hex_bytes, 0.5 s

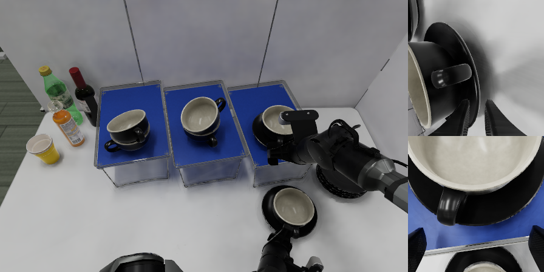R 219 558 377, -2 86 52, 100 -1 6, 95. L 191 688 200, 37 66 66, -33 75 -57, 14. Camera 732, 0 79 61, 100 0 0

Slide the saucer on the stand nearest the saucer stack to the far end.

8357E19018137FD7D50CB800800800800800800DCF
